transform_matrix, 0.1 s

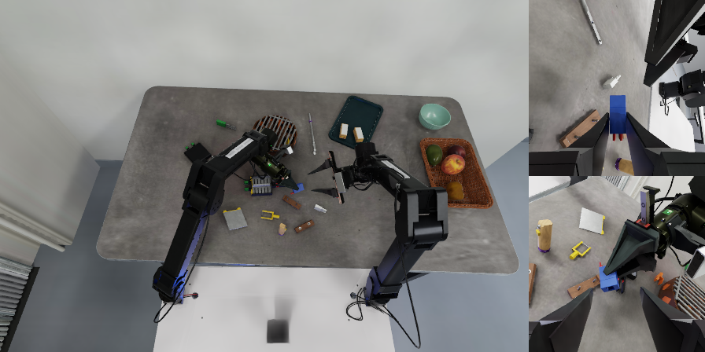R 338 -127 120, 2 88 -48, 86 23 46, 51. L 333 -68 87, -41 -74 -53, -61 -21 77, 15. Camera -126 47 979, 49 -1 -87, 1 -100 2
right matrix: -0.513 0.858 0.017 0.338 0.418 0.233 0.878 -0.127 0.749 0.458 -0.478 0.120; gripper: 0.051
left matrix: 0.682 -0.607 -0.409 0.333 -0.635 -0.215 -0.742 -0.068 0.362 0.765 -0.532 0.087; gripper: 0.015

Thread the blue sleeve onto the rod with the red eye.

right matrix: -0.650 0.759 -0.020 0.336 0.328 0.305 0.894 -0.124 0.685 0.575 -0.448 0.118; gripper: 0.050
left matrix: 0.681 -0.608 -0.408 0.333 -0.635 -0.214 -0.742 -0.068 0.364 0.765 -0.532 0.087; gripper: 0.000
